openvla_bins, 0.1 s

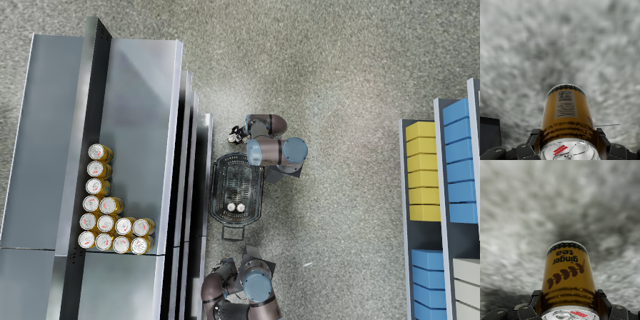R -61 -163 2455, -62 29 73, 27 95 -15, 65. L -103 741 2309, 5 -38 92, -99 -10 2, 65. Camera 1300, 0 -16 -99

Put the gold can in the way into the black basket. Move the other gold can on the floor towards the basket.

128 128 123 128 128 128 72 128 128 122 128 128 128 72
